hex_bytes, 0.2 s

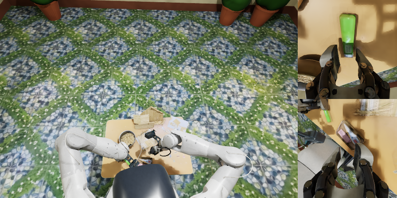R 35 1153 229, -51 85 -13, 74 51 45, 26. L -156 1261 213, 0 100 1, -68 1 -73, 35. Camera 1275, 2 87 49, 100 -2 0

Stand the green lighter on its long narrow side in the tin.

800800800800800800CC28017FF829800800800BA9
